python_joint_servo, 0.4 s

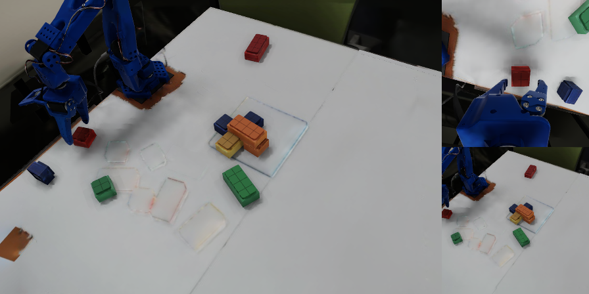R joints 94 -15 37 65 28, -8 -168 36, 1 -4 -100, 37 -93 4, 47. Camera 515 -321 536, -44 41 -80, 78 62 -11
arm.servo_j([1.635, -0.268, 0.639, 1.142, 0.495])
arm.gripper.move(0.047)

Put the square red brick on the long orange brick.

arm.servo_j([1.621, -0.158, 0.651, 1.052, 0.498])
arm.gripper.move(0.049)
